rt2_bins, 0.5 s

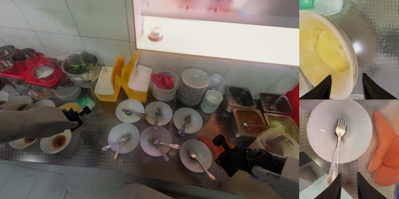R 398 -146 170, 20 28 -94, 82 -57 1, 21. L 357 631 71, 22 51 -83, -35 -75 -55, 42. Base. Head 21 53. Camera 132 78 834, 56 21 -80, 36 -93 1

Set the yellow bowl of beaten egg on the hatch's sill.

0 128 128 128 128 128 128 191 130 133 117 127 127 128 133 128 128 128 128 128
